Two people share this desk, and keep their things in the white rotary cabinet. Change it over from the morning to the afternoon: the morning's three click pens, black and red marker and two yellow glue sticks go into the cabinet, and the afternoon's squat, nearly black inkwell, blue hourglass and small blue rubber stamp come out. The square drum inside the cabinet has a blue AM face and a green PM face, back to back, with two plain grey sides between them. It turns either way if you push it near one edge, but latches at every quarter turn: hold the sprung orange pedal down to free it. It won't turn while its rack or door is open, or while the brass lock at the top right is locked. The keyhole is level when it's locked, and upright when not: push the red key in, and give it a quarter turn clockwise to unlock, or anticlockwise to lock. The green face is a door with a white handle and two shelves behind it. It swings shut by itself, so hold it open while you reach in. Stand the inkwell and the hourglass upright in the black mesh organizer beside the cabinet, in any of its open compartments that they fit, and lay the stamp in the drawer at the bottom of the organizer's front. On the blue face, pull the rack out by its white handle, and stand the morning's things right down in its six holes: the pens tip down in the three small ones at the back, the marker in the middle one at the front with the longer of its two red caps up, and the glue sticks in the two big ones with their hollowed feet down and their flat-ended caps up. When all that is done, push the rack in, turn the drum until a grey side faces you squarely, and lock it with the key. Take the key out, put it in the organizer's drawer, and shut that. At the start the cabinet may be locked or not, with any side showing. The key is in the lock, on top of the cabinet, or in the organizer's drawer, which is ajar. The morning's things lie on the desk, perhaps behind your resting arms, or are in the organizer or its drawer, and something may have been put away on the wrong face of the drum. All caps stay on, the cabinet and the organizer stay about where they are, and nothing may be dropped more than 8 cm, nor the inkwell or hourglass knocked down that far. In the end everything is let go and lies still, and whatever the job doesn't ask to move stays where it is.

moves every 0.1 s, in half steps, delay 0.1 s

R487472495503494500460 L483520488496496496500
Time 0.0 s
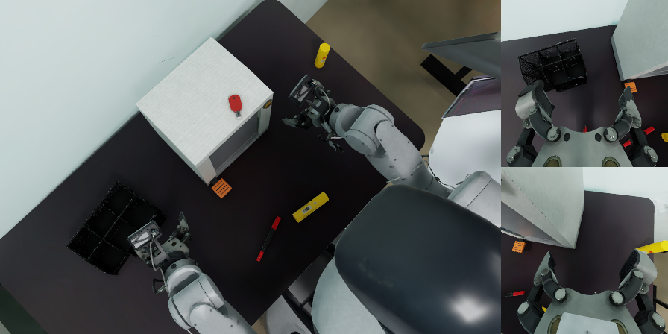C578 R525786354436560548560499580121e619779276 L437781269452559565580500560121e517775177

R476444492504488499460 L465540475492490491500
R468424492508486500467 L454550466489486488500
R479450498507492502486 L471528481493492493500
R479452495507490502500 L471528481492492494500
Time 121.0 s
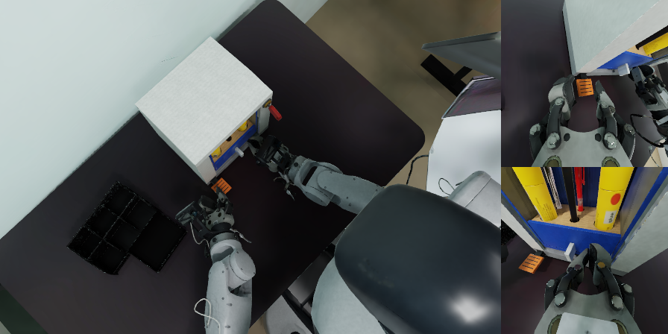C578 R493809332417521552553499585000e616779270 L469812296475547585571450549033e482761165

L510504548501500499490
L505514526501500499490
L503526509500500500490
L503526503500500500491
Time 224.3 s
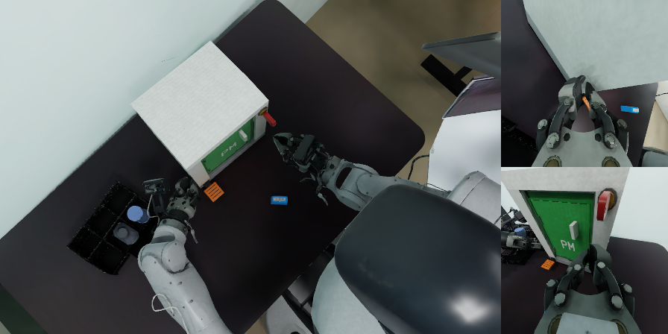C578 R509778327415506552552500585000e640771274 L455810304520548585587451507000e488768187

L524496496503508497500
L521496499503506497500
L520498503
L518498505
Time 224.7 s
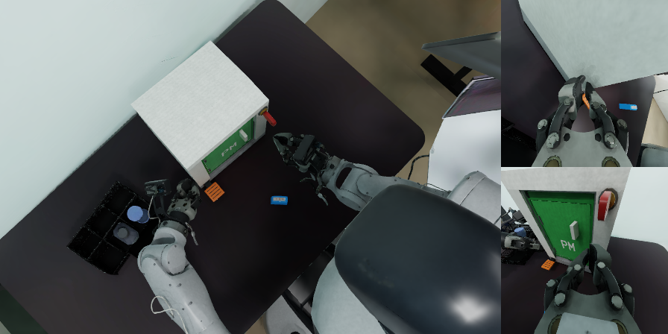C578 R509778327415506552552500585000e640771274 L456809303522547585586450505000e488768186

L518498505
L518498505
L518498505
L518498505
L518498505
L518498505
L518498505
L518498505
L518498505
L518498505
L518498505
L522498506
L527498508
L528498509
L532498511
L536498512
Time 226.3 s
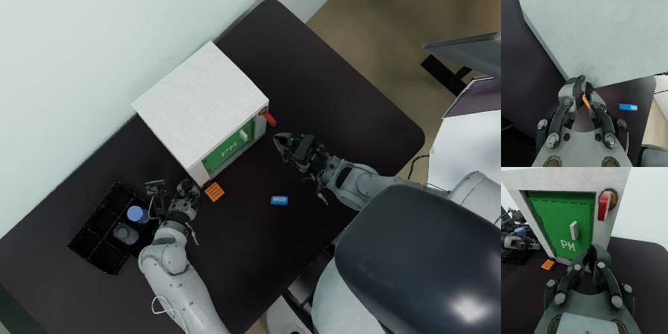C578 R509778327415506552552500585000e640771274 L456809303522548585587450506000e488768186

L538498514
L542498515503506497500
L546498517503506497500
L549498520502506496500
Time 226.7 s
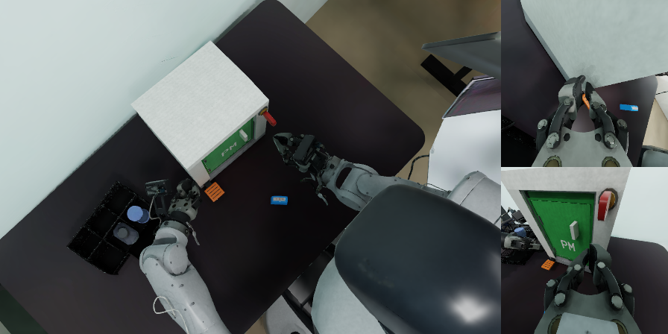C578 R509778327415506552552500585000e640771274 L456809303521548585587451507000e488768185

L552496520503508494500
L553496521504508496500
L553496521504508496500
L552494520504508496500
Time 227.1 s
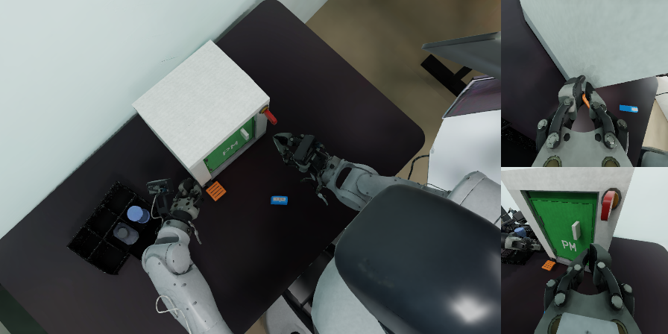C578 R509778327415506552552500585000e640771274 L457810303520549585587451508000e489769186

L548494518504508496500
L543494517504508496500
L542494515504508496500
L543494517504508496500
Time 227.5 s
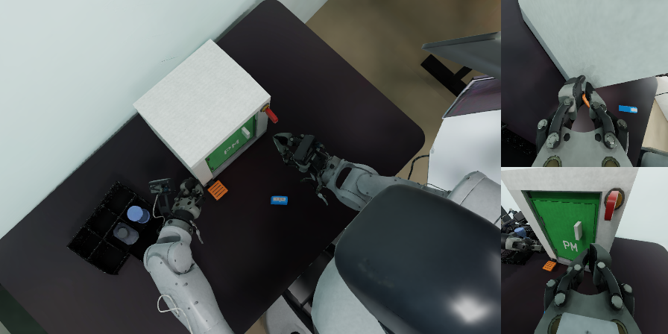C578 R509778327415506552552500585000e640771274 L458810304520549585587451508000e490769185

L543494517504508496500
L542494515504508496500
L542494515504508496500
L543494517504508496500
L543494517504508496500
L542494515504508496500
L542494515504508496500
L542494515504508496500
L500500500500500500500
hold
L504500502
L504500502
L503500486
L499500470
L514506459500492500500
L525510462500486500500
L529512472500490500500
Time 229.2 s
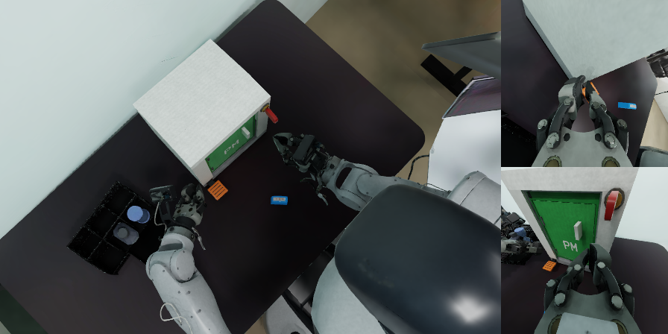C578 R509778327415506552552500585000e640771274 L460810299518548586586451510000e493770180

L516506496500478500500
L510502513501466499500
L517500512503480497500
L515502507501482499500
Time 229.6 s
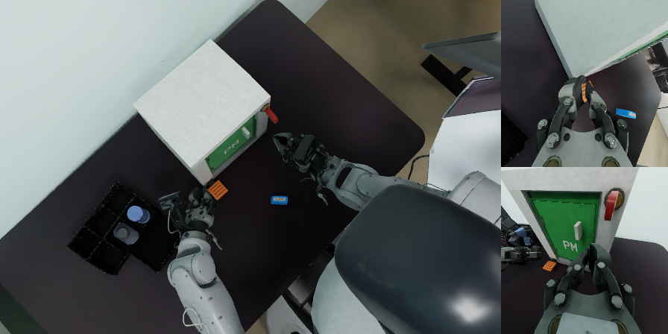C578 R509778327415506552552500585000e640771274 L464812298504548588584450523000e502772176

L507502510501474501500
L518502513501476499500
L513502507501488499500
L510498507501488499500
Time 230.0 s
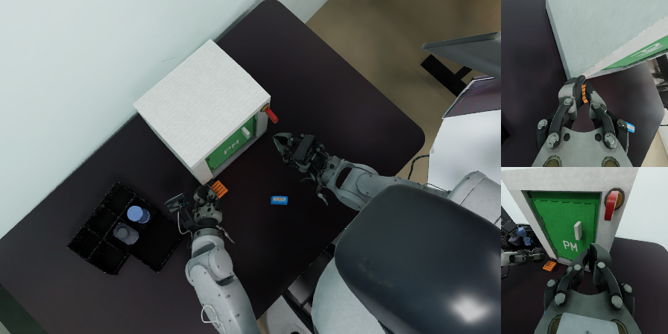C578 R509778327415506552552500585000e640771274 L465813300491548587579450535000e510774176

L504502507500482500500
L514500512501480499500
L512502510501480499500
L508500506501490499500
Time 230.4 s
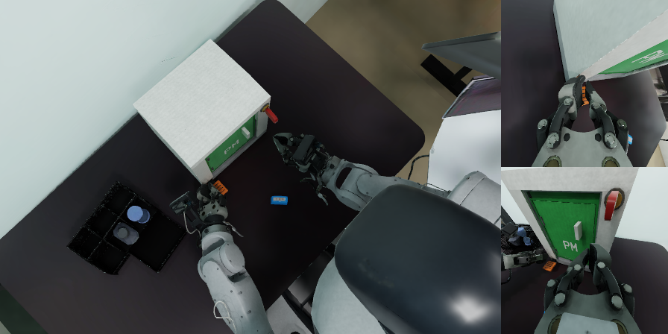C578 R509778327415506552552500585000e640771274 L466813301481548586575450544000e515775177

L504500502
hold
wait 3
R487500507 L494516497
R474500511500502500500 L493532496
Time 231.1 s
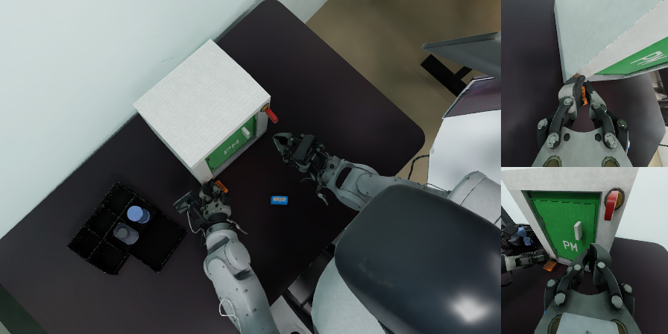C578 R509778327415506552552500585000e640771274 L467813302478547585573449547000e517775178

R479498506 L494532494500498500500
R479498506501502501500 L496516498
R479502509 L499510501
R479500509499504501500 L500512500
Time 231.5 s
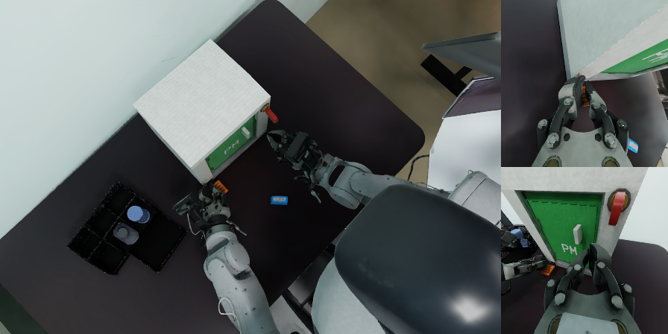C578 R505778329416506553553500585000e635774275 L467818302477547586572449547000e517775178

R483500505 L499508501
R484498504 L499508501
R491500503 L500508500
R496498501 L501514499
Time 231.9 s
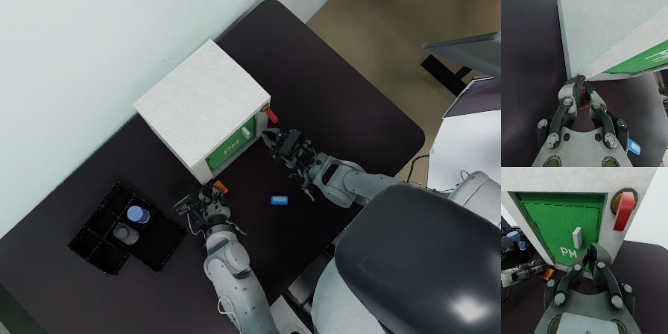C578 R502779331416506555555500584000e631775275 L466819302477546586572449547000e517775179

L501518499
L500520497
L500516497
L501510499
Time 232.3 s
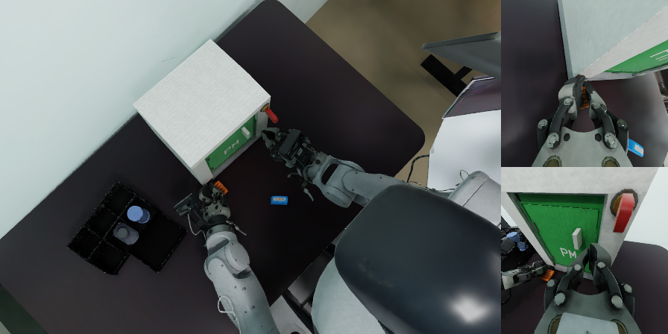C578 R502778331416506555555500584000e631775276 L466820302477546586572449546000e517775179

L501508499
L501508499
L501508499
L501508499
L501506499
L501504499
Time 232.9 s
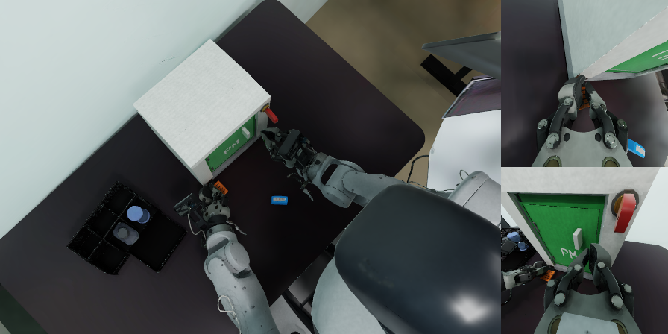C578 R502778331416506555555501584000e630776276 L466821302477546586572449547000e517775179

L501504499
L501504499
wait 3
R477500511
R456500523
R458496502
R470496474
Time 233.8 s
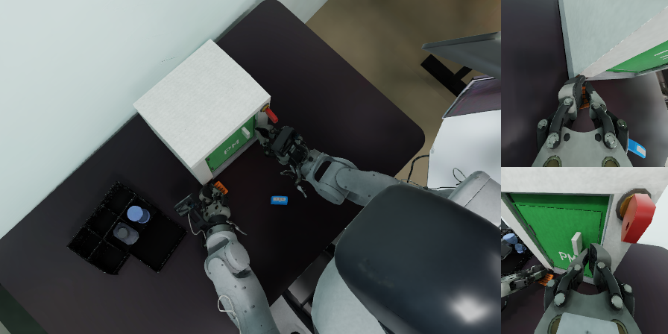C578 R497779333417506555555500583000e626777277 L466821302477546586572449547000e517775179

R474500455
R474500455
R470500454
R469500458
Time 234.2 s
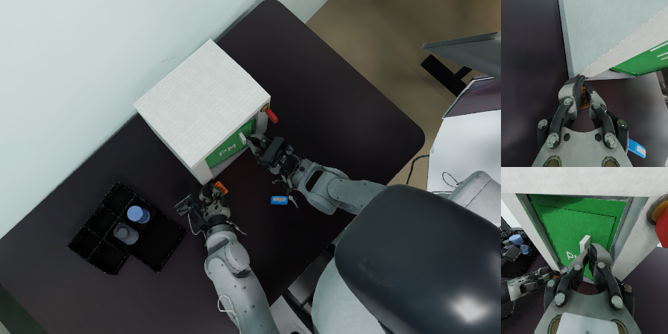C578 R492779327417506555555500583000e622778275 L466821302477546586572449547000e517775179

R464500462
R461498465
R460498469
R458498471
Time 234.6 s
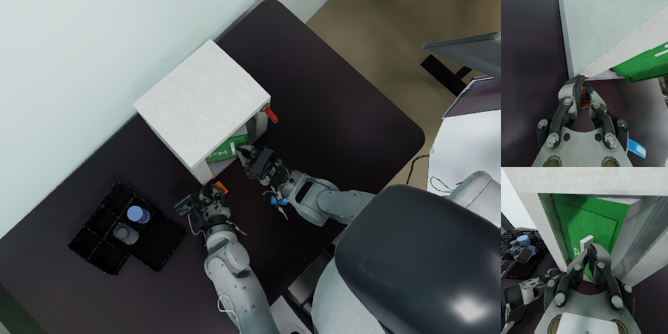C578 R485779319417506555555500583000e616779271 L466821302477546586572449547000e517775179

R503504480 L500480497499500501500
R548508487 L499460496
R567514495 L497452497500502503500
R553518521 L489452480497504517500
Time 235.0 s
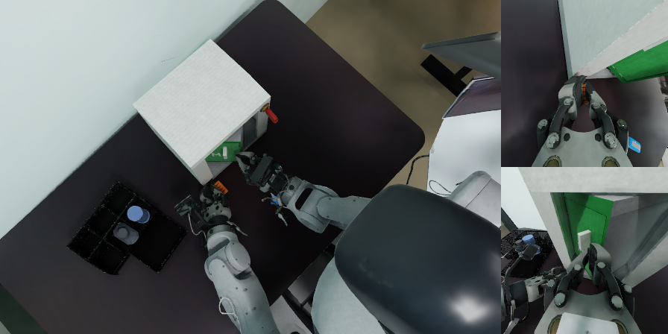C578 R485779315416505555555501584000e616779270 L467820301477548585572450548000e517775178

R543520545 L481452463492508527500
R516512554 L483460450488512531500
R490504548 L482462449488512534500
R473498518 L484464446488512534500
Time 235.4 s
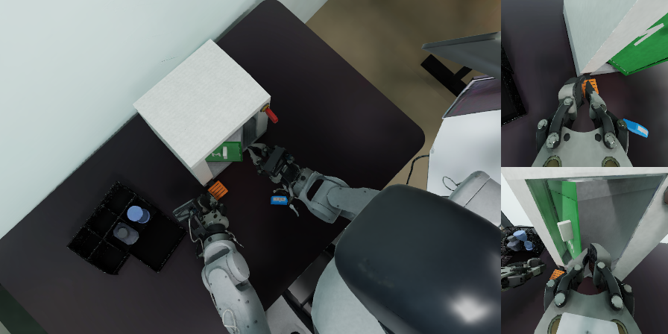C578 R492782322416506555555501584000e623778272 L464812292474551582583468546000e514773169

R466496493 L484464446486512535500
R461498471 L486464447486512535500
R459498465 L486464447488512534500
R457496469 L492474471494508520500
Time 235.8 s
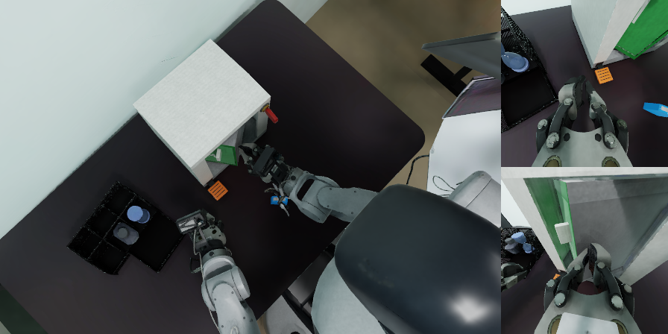C578 R486782321417506555555500583000e616779272 L461808280468553578591494541000e511769158

R457496475 L496482493501504507500
R469496485 L497484506
R475496491 L496486504
R475498494 L497486506
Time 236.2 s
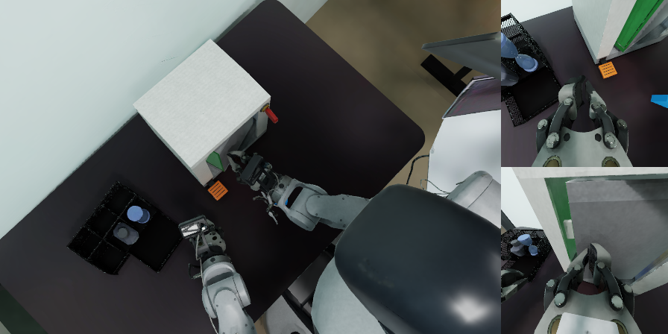C578 R479782316416506555555500584000e610780270 L461807278467554578592500539000e509767154

R475498494 L497486506
R482496495 L497486506
R486498497 L497486506
R487498498 L497486506
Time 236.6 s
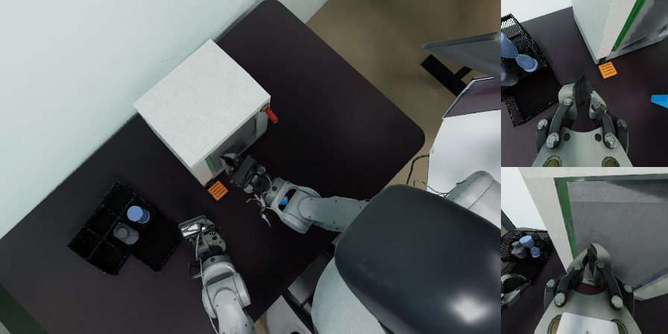C578 R475782315416506555555500584000e606780270 L461807278467553578592500539000e509767154

R486498500 L496488504
R492498500 L497492503
R492498500 L497494503
R487498498 L499496501
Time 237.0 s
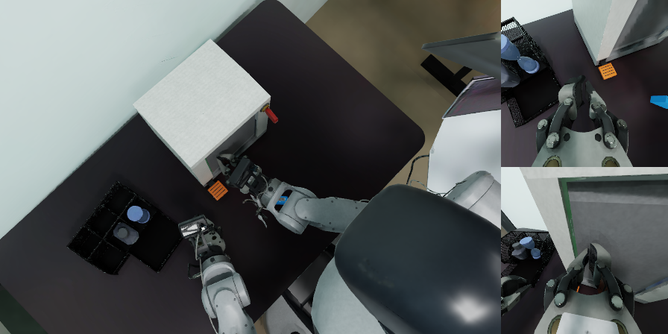C578 R473782314416506555555501584000e604780270 L461806278467553578592500539000e509767154

R487496498 L499496501
R494496500
hold
hold
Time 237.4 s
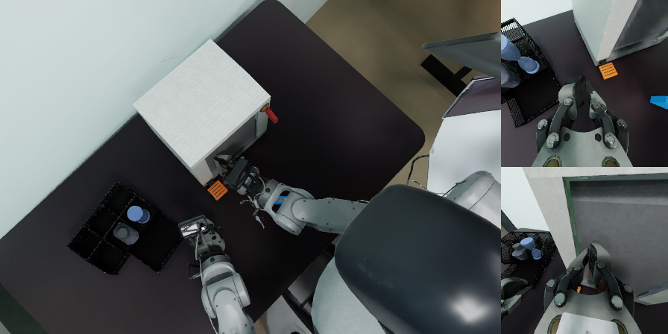C578 R471782314416506555555501584000e602780270 L461805278467552578592500539000e509767154

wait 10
R517496486499500501540 L530510502504506502540
R535494473497500503540 L558520503510514502540
R545500460494500503530 L578536501510518499540
R532506470496498501510 L548530496504510499536
R524502488490498504500 L550528497506510500524
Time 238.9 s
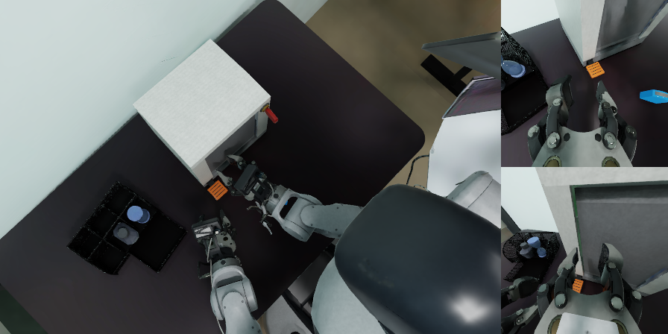C578 R476781309416505555555504584039e608780267 L470807279473546585595499531048e512765151

R525496504483498508500 L562526499510514502512
R527492508481498509500 L576538496508518500500
R520496506489498505500 L550528497504512499500
R520496506487498507500 L550528497506510500500
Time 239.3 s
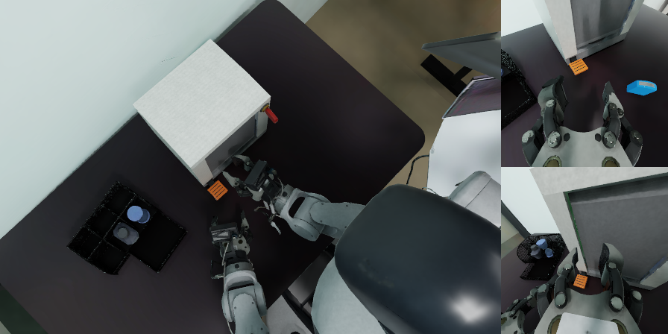C578 R480780309415507553553515583039e612779265 L481811280481539590598498521066e514765149

R522494509481498509500 L564526500510514502500
R525492515479498509500 L578538498508518500500
R518496510486498505500 L550524500506512500500
R518496510487498507500 L550524500506512500500
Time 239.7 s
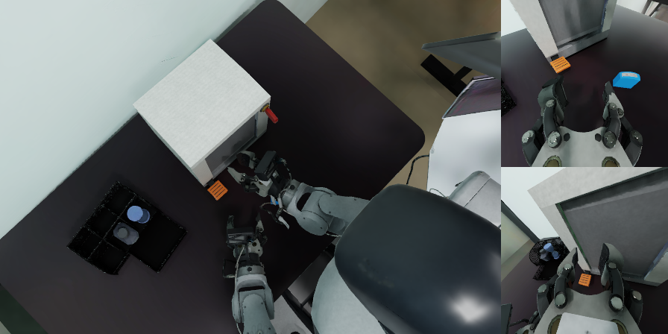C578 R484778311414508550550529582039e616779264 L492815280489532594599499512066e515764149

R522496509481498509500 L564524503511514500500
R527492513479498509500 L578534501511516500500
R518496508486498505500 L551524501506512500500
R522492512481498509500 L547520503506512500500
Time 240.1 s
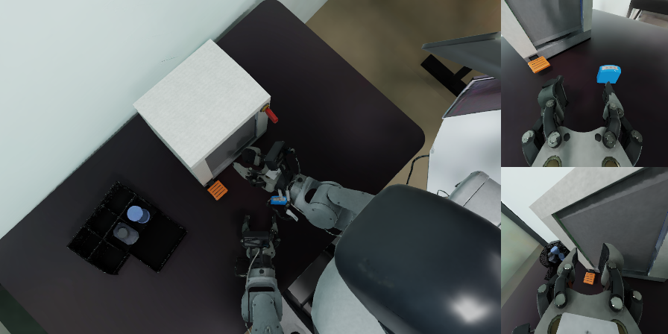C578 R487776313412508548546542578039e619778262 L504819280498525597600499502066e515765150

R529490516471496513500 L554518504510512502500
R539486524467498515500 L564526500508514500500
R538486522467496515500 L557524502507512499500
R538484522467496517500 L531516501503506500500
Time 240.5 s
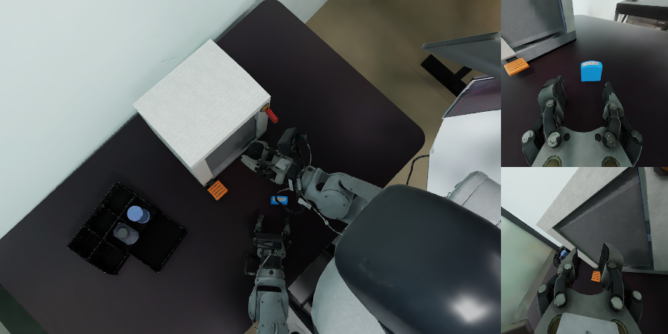C578 R492774316410509543539562568039e622777260 L513823281506518598600500493066e516767152

R539484524467498517500 L514508500
R500500500500500500500 L500500500500500500500
R500500500500500500500 L500500500
R491496479486490508500
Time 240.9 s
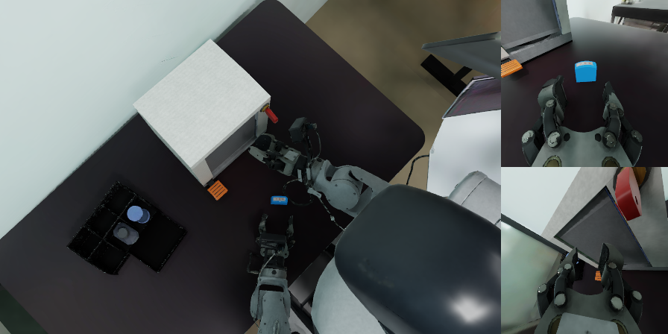C578 R495772318409509542535570562039e624776259 L515823281508517598600500492066e516767153

R507496502494500503500
hold
hold
hold
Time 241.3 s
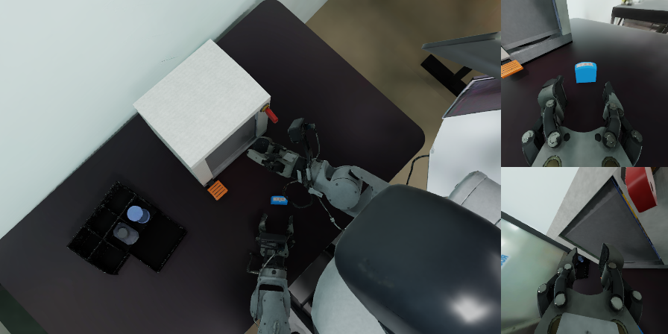C578 R495771317409508540532574559039e623776259 L515822282508516598600500492066e516767153

hold
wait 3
R513494507487498507500 L501500504499498501500
R526488516474496513500 L503500509499496501500
R536486526471498516500 L505498514500496500500
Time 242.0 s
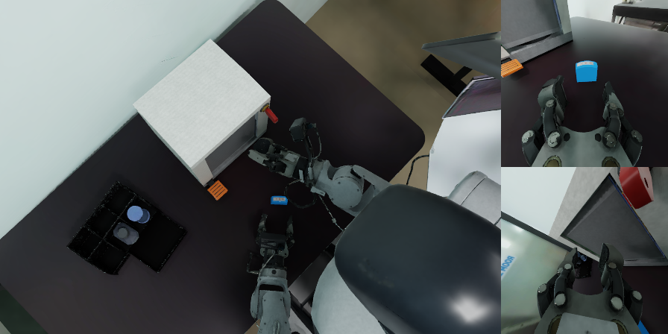C578 R496771317408508537529579554039e624776258 L515823282507517598600501493066e516767154

R536486526471500513500 L508498514500496500500
R535486525471498513500 L507500513500494500500
R535484525471498513500 L505500511499494499500
R535486525471500513500 L507502510
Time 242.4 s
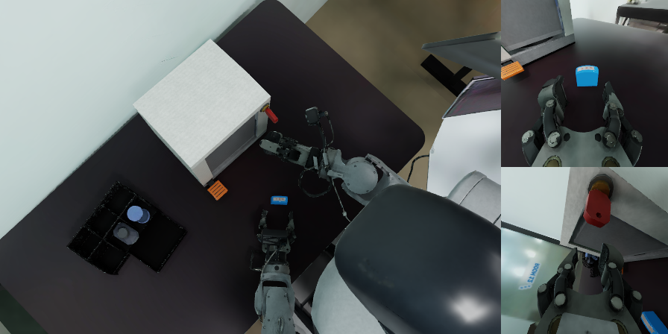C578 R503767321406506534518591536039e626775255 L515822285503517598600501497066e518768155

R535486525470500515500 L508500512499496499500
R533488524474498513500 L505500511500494500500
R529490522480500511500 L507500510
R522492518483500508500 L507502504497498500500
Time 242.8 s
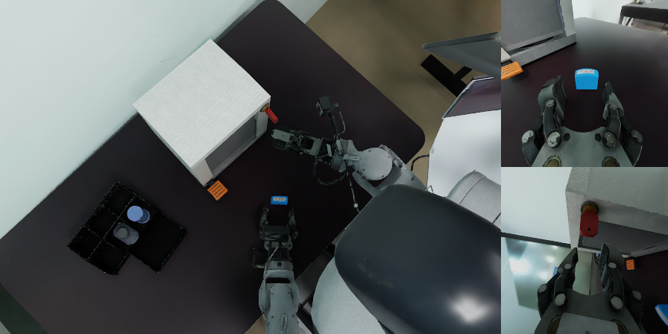C578 R509764325405503531508598517039e627774253 L516822287500517598600500500066e520769157

R514496509490500504500 L506502503
R511496509493500504500 L504498502
R511496506489498505500 L504498502
R512496510489500505500
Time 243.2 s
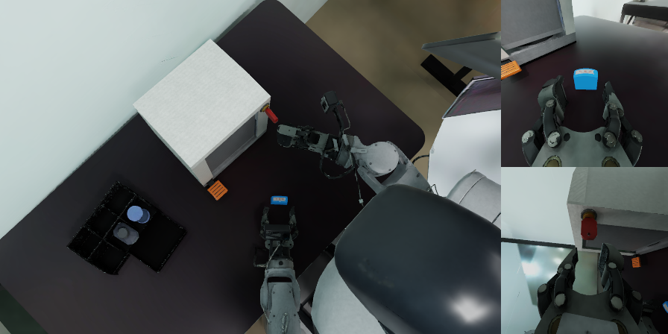C578 R512763327405501531504600508039e626774252 L516823287499519598600501501066e521769157

R512496510491500505500e490500490
R514496509491500505500
R512496510490500504500
R506498506
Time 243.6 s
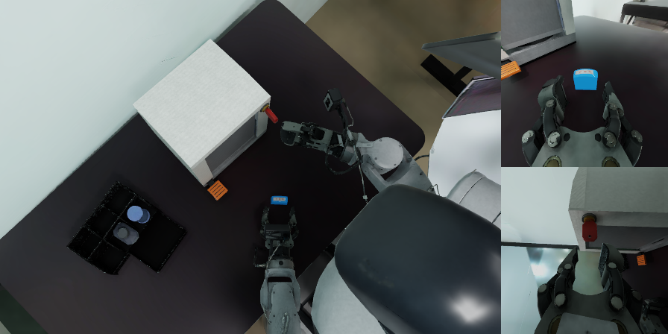C578 R514762328405500530500600501039e625774250 L516823287499519598600501501066e521769157

R503498503
hold
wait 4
R488496511 L500500517501500499500
R480496522 L499500531503502500500
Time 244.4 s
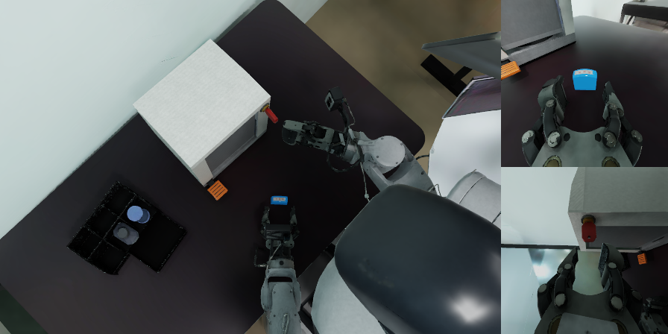C578 R514762329405500530500600499039e625774251 L517823288499519598600500501066e521769158

R484500518 L499500525
R485500514 L498500518
R484502515 L500502517
R483502517 L500500517
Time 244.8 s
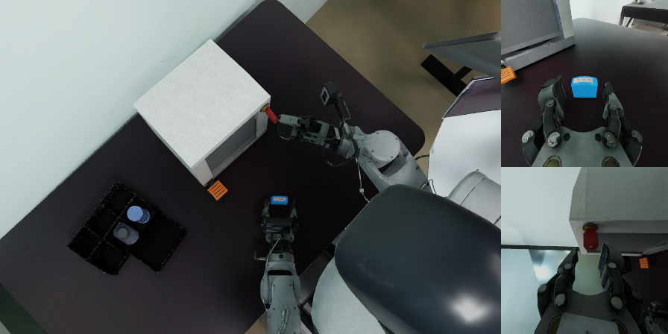C578 R511761332405500530500600499039e621776254 L517822292500517598600500500066e521771161

R488502511 L498502510
R491502508501500499500 L498502504
R491502511
R490502512
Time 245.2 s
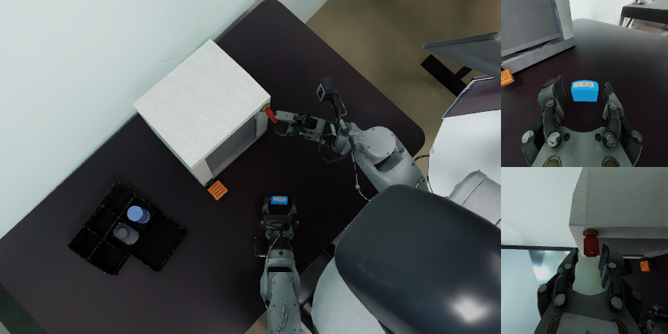C578 R509761335405500530500600500039e619777257 L517822294500517598600501500066e521771163

R488502511
R488502511
R493502507
R497502503
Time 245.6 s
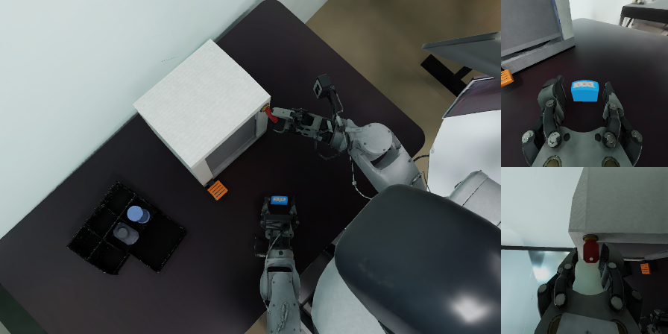C578 R507761336405500530500600500039e617778259 L517822294500517598600501500066e521771163

R499504501
R499504501
hold
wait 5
R500500500501500501461 L500500500500500500460
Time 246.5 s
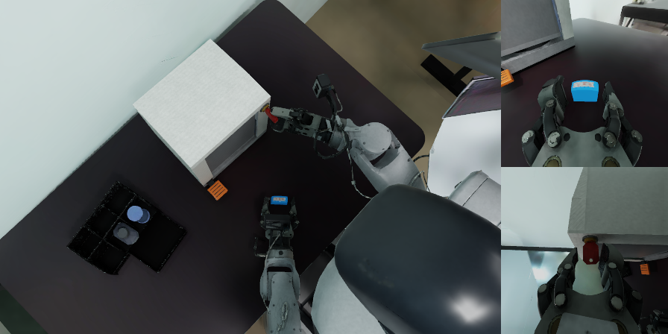C578 R507761337405500530500600500039e617778259 L517822294500517598600501500066e521771163

R500500500501500501461 L500500500500500500460
R500500500500500500471 L500500500500500500460
R500502500500500500471 L500500500500500500460
R500500500500500500471 L500500500500500500460
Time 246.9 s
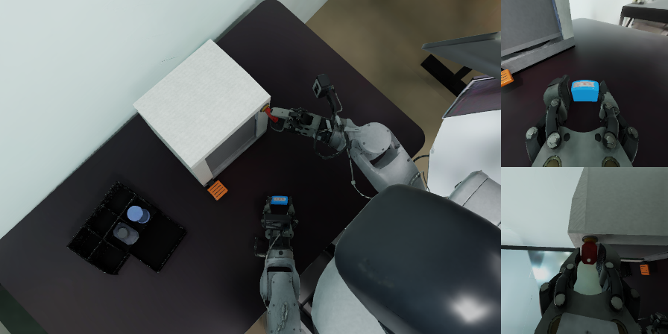C578 R507761337405499530500600500030e617778259 L517822294500517598600501500049e521771163

L500500500500500500460
R500500500510500488490 L500476500
R500500500520500478490 L500452500
R500500500525500474490 L483450491496494496490
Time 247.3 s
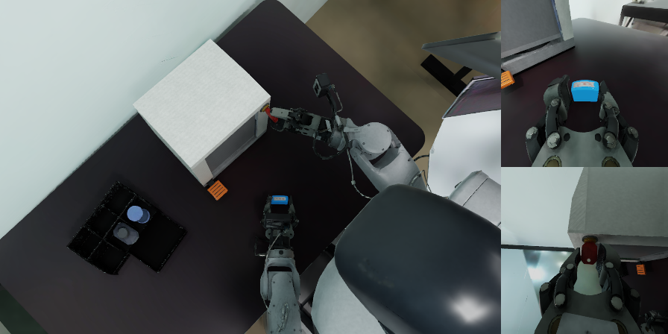C578 R507762337405503530505600505030e618778261 L517820295500518598600501500049e521771162

R500500500526500472490 L465464483492488491490
R500500500525500474490 L446480474486482488490
R500500500523500475490 L433490470482478487490
R500500500515500483490 L451496477487484493490
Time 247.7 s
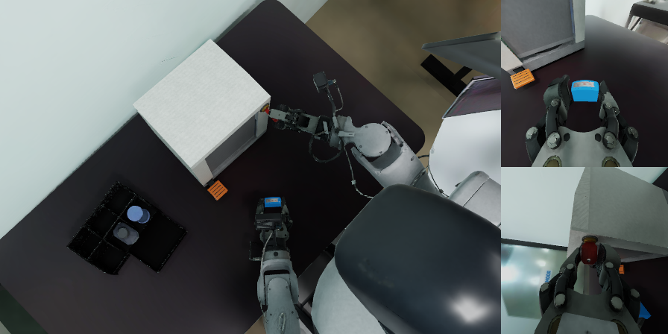C578 R507762337407516532524594523030e622778268 L509814291493527596599494509049e522769157

R500500500515500483490 L451494477487484493490
R500500500520500478490 L440498471482480487490
R500500500515500483490 L450494479487484493490
R500500500515500483490 L450494479487482493490
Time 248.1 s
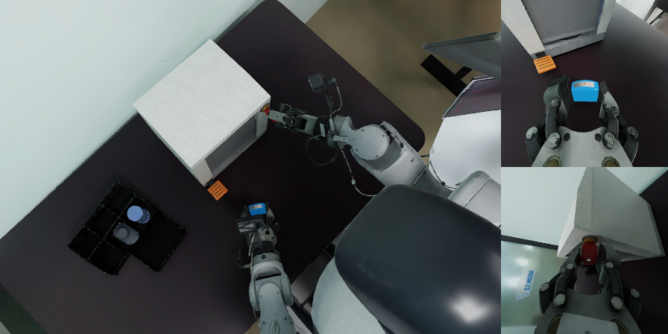C578 R507762337409524535536587533030e624777275 L498814287483538591597488523049e523767154

R500500500520500478490 L438498473482478487490
R500500500515500483490 L450492482489484491490
R500500500515498483490e501496527 L450490482489484491490
R501500501520500478490 L440496474482478487490
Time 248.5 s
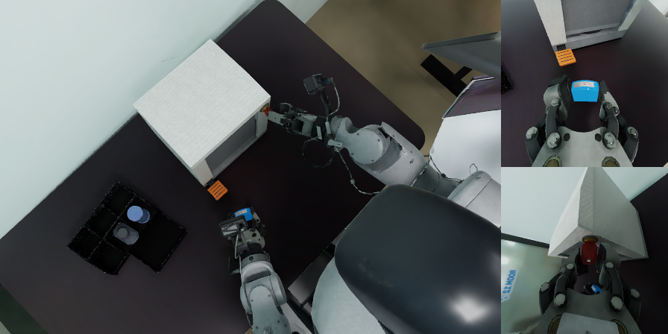C578 R507762337413531538546578543030e625777282 L488815282476549584592485536049e524767154

R500500500515500483490 L448490483489484491490
R501500499515500483490 L449488484490484493490
R501502501520500478490 L438496476483478488490e504512524
R500500500516498482490e491498522 L449490484487484493490e502510523
